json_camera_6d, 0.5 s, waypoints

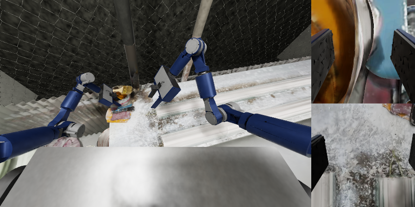R -16 -14 538, -48 61 63, -25 -79 57, 66. L -303 -7 828, 45 43 79, 26 78 -57, 46. Base. Camera 720, 0 -58 -81
{"right": {"position": [-0.016, -0.014, 0.538], "rotation": [-0.841, -0.115, -0.529, -0.249, -0.786, 0.565], "gripper": 0.066}, "left": {"position": [-0.303, -0.007, 0.828], "rotation": [0.856, -0.463, -0.232, 0.264, 0.776, -0.573], "gripper": 0.046}, "base": [0.000, 0.000, 0.000]}

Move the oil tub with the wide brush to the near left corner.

{"right": {"position": [-0.016, -0.014, 0.538], "rotation": [-0.841, -0.115, -0.529, -0.248, -0.787, 0.565], "gripper": 0.066}, "left": {"position": [-0.301, -0.005, 0.832], "rotation": [0.855, -0.464, -0.233, 0.265, 0.776, -0.572], "gripper": 0.001}, "base": [0.000, 0.000, 0.000]}
